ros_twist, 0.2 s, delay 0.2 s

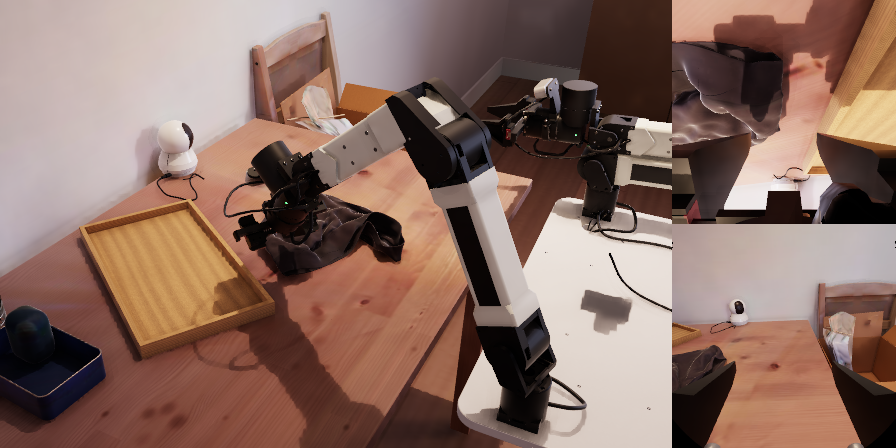R 245 -304 164, 100 -2 -6, -2 -100 -4, 88. L 489 136 51, 53 -32 -78, 52 85 0, 57. Camera -82 1022 717, 38 -77 -52, -89 -45 1

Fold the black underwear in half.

right_twist: {linear: {x: 0.000, y: 0.000, z: 0.000}, angular: {x: 0.00, y: 0.00, z: 0.00}}
right_gripper: {position: 0.088}
left_twist: {linear: {x: 0.004, y: -0.005, z: -0.049}, angular: {x: -0.01, y: -0.02, z: 0.00}}
left_gripper: {position: 0.056}
